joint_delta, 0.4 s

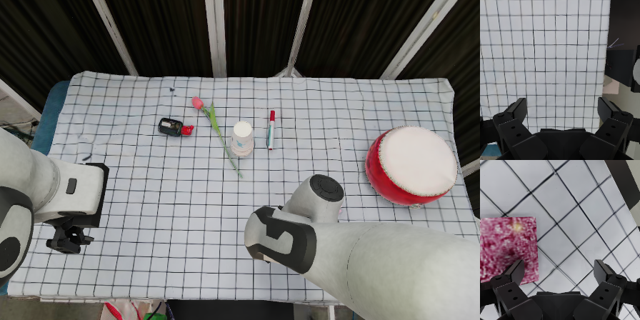R joints 4 9 12 -158 27 153 74, 314 -134 27, -23 18 -96, -74 60 30, 85. L joints 0 -41 1 -154 0 113 44, 330 252 313, 0 0 -100, -100 -2 0, 85. Camera 226 -22 865, 38 -1 -93, 3 -100 2

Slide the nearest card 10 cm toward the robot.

R491501511480550508461500
